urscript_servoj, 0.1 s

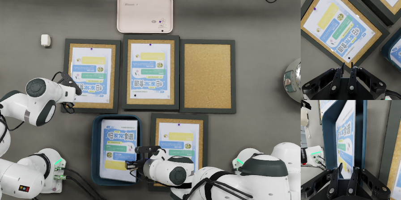R joints 87 25 1 -140 0 200 89, 8 92 84, 0 58 -82, -1 -82 -58, 40. L joints -16 -10 -5 -165 -1 154 30, 328 400 95, 0 1 -100, -77 -64 -1, 26. Camera 209 -1 1267, 9 0 -100, 0 -100 0
servoj([1.5237, 0.4389, 0.0125, -2.4452, 0.0003, 3.4940, 1.5583]) # right
rq_move(140) # right
servoj([-0.2815, -0.1815, -0.0841, -2.8795, -0.0133, 2.6933, 0.5166]) # left
rq_move(180) # left

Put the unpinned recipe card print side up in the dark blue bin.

servoj([1.5181, 0.3498, 0.0132, -2.5241, -0.0030, 3.4795, 1.5577]) # right
rq_move(141) # right
rq_move(179) # left
